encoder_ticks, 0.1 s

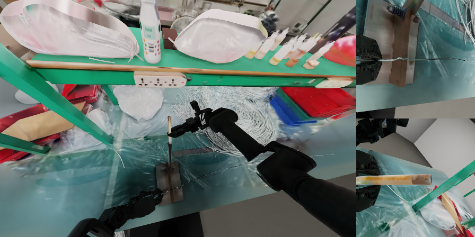R joints -27 -23 33 -67 -21 28 80, 383 -25 203, -22 93 -30, 80 -1 -61, 17. L joints 40 22 -18 -111 -35 4 -46, 107 38 56, 10 -66 -75, -99 -14 0, 3. Camera 158 34 728, 52 -20 -83, -15 -98 14
1740,1787,2425,1282,1808,2365,2958,17,2500,2301,1846,785,1648,2098,1520,3

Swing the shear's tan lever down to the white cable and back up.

1825,1732,2396,1121,1795,2355,2905,0,2500,2301,1846,785,1648,2098,1520,0
